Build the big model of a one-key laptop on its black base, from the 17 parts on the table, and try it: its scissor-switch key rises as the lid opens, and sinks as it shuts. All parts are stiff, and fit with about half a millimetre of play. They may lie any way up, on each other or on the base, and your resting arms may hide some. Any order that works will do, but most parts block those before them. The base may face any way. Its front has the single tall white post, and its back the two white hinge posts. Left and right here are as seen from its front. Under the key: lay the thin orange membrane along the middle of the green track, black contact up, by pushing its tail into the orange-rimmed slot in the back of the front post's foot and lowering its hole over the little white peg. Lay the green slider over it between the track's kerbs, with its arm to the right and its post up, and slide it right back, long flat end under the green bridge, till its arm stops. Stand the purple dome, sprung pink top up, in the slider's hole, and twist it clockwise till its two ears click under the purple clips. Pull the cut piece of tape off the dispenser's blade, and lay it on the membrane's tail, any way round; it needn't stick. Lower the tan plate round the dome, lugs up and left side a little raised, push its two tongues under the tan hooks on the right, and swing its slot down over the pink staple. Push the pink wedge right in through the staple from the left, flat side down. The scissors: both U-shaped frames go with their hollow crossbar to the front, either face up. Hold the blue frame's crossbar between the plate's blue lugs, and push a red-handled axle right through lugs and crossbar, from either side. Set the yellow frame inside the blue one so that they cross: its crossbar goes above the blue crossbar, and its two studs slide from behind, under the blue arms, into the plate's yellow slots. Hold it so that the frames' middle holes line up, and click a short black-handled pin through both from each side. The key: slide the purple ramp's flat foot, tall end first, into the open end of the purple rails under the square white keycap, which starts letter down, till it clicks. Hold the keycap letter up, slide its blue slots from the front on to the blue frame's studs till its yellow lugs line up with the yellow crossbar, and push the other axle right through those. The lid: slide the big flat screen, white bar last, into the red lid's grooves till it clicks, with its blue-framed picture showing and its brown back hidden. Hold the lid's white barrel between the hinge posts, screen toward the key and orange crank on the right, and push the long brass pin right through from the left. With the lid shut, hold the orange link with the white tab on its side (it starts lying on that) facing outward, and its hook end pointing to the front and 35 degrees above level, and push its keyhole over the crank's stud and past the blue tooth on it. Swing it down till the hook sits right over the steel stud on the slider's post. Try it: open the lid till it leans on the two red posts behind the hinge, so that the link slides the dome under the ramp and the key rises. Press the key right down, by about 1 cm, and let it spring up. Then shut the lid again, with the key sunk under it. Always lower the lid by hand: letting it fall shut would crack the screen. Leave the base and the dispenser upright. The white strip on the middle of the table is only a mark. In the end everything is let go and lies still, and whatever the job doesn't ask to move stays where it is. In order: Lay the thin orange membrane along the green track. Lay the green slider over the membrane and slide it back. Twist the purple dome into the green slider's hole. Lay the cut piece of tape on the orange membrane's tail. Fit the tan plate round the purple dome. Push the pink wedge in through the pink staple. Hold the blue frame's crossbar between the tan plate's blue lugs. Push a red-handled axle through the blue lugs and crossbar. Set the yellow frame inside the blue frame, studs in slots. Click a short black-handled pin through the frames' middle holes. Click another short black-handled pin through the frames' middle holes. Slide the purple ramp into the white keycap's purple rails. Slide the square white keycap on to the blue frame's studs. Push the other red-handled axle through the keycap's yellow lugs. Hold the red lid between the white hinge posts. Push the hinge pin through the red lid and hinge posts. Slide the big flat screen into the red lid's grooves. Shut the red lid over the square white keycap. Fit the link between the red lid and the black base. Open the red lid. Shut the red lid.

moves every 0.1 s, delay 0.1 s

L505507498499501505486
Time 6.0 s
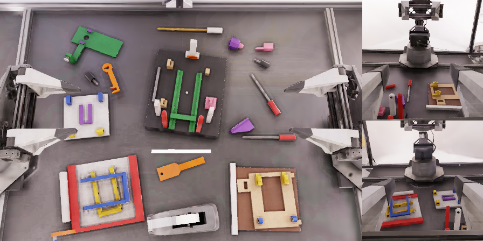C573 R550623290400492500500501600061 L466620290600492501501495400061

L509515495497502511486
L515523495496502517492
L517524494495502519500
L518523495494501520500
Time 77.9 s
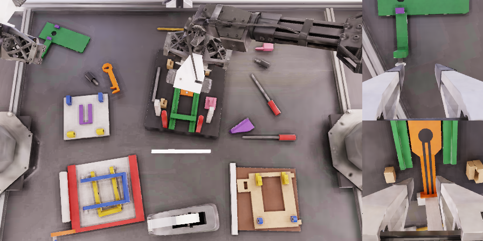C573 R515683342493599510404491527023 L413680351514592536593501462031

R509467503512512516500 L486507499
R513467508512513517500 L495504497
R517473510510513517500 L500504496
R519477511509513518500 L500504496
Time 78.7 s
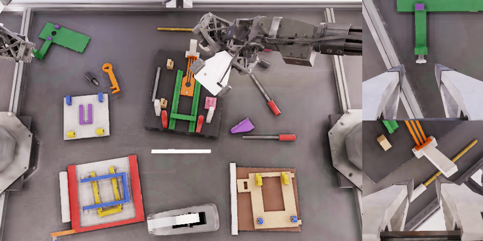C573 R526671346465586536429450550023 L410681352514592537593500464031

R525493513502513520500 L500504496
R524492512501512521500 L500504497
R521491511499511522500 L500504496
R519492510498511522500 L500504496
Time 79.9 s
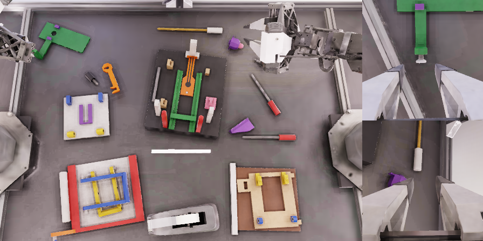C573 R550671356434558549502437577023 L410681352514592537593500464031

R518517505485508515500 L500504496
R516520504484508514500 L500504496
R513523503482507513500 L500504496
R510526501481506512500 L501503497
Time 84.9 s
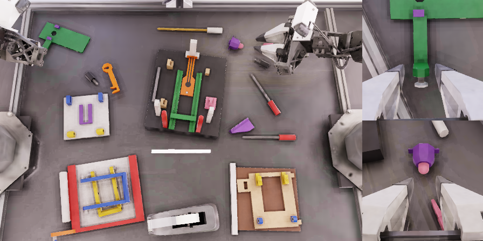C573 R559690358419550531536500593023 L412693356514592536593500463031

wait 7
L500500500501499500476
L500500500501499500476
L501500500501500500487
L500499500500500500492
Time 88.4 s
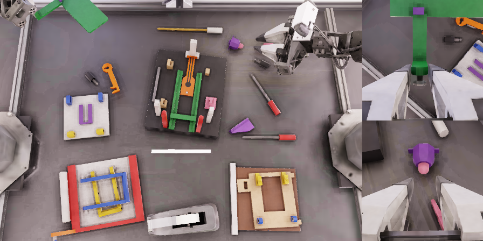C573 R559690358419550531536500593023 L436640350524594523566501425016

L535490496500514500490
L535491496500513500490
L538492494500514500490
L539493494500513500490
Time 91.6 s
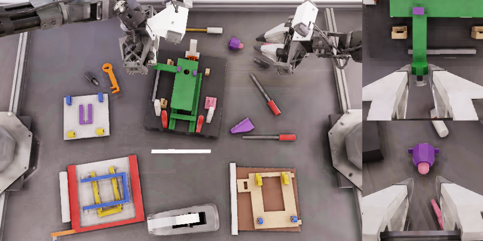C573 R559690358419550531536500593023 L492678341527596495487499401016

L503504498
L503502498
L501499499
L501495501501499499490
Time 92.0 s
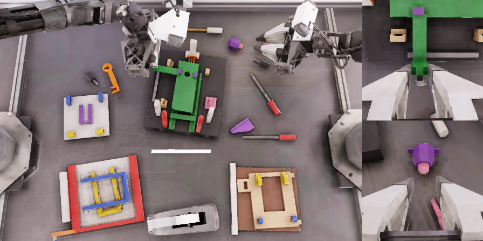C573 R559690358419550531536500593023 L492680341527596495486499401016

L501494501
L501495501
L501495500
L501494500
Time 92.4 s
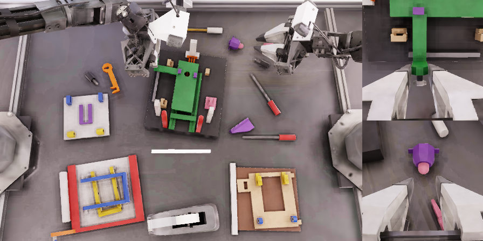C573 R559690358419550531536500593023 L492680341527596496486499401016

L501493500
L501494500
L501494500
L501495500
L501495500
L501494500
L500495500
L501494500
L501495500
L501495499
L500495499
L501495500
L501495500
L500501500500499498490
L499507500499499497490
L499507500
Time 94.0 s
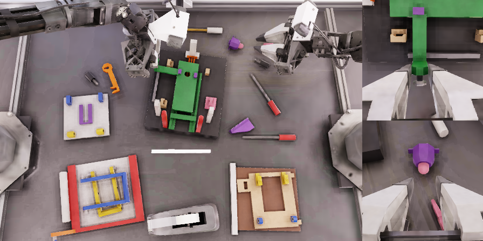C573 R559690358419550531536500593023 L492682340528596495487499401016

L500506501
L499506501
L501505501
L502504500500501499490
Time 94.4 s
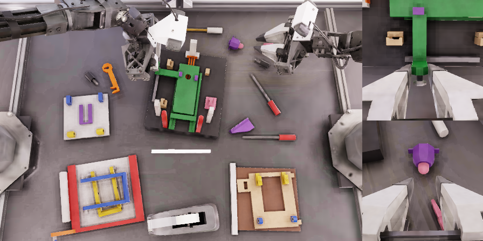C573 R559690358419550531536500593023 L493683340529595495487499401016

L501504500500500498490
L500504502
L499503502499499497490
L500499502500499495490
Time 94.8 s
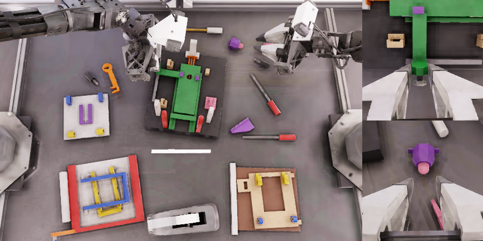C573 R559690358419550531536500593023 L493684340531595495487499401016

L500499502500499494490
L500499501500499493490
L500498502500499495490
L500496502500499497490
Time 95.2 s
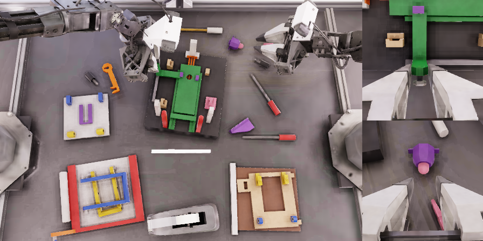C573 R559690358419550531536500593023 L493686340536593494486499401016

L501499500
L502499500500500499490
hold
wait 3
L501500500500499500514
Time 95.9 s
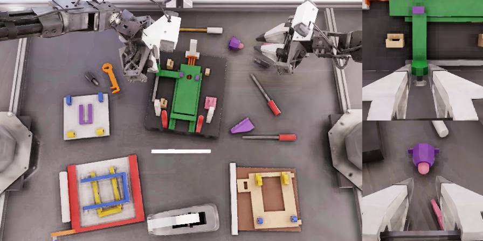C573 R559690358419550531536500593023 L493686340536593494486499401016

L501500500500499500506
hold
hold
hold
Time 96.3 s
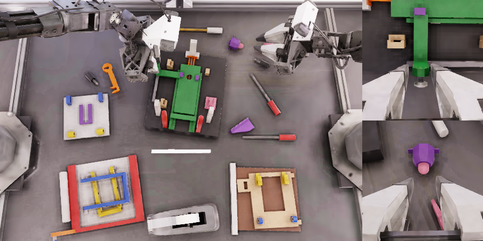C573 R559690358419550531536500593023 L493686340537593495487499401022

hold
hold
hold
hold
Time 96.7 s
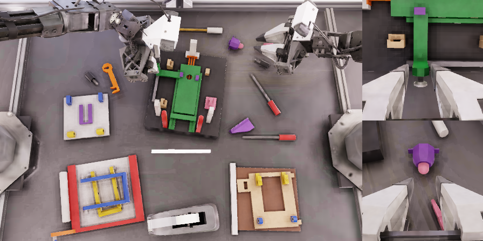C573 R559690358419550531536500593023 L493686340536593494487499401022

hold
L501499500
L501499499
hold
L500497491
L500495483500500499500
L498495475
L496495473502501498500
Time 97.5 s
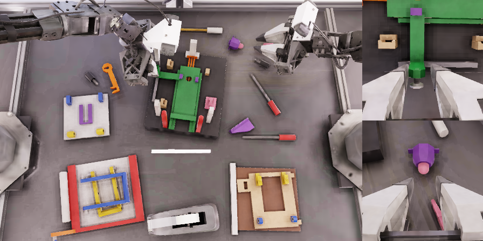C573 R559690358419550531536500593023 L493686336536593494488498401022

L497497481
L497497484
L496498485
L496497484
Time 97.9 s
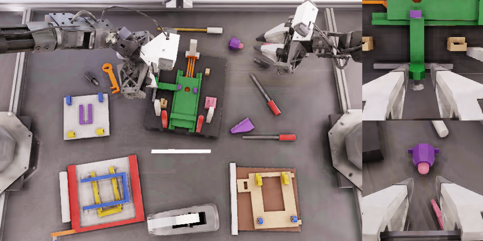C573 R559690358419550531536500593023 L492686330537593495487500401022

L497498488
L497498490
L497498492
L497498491
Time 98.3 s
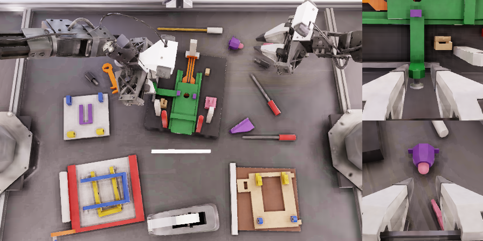C573 R559690358419550531536500593023 L491686326537593495487500401022

L497498490
L498498492
L498498494
L498498497
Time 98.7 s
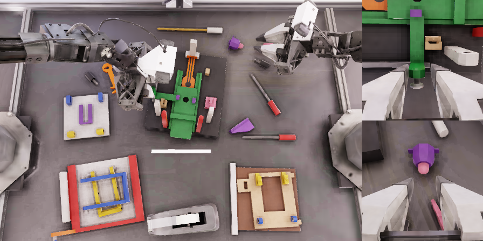C573 R559690358419550531536500593023 L491686323537593495487500401022

L498500499499500500500
L498501500
L498501500
hold
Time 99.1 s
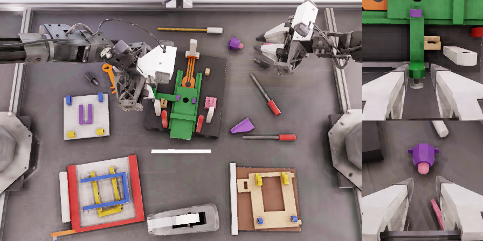C573 R559690358419550531536500593023 L491685323537593495487499401022

L498501499
L499502499
L499502500
L499501499
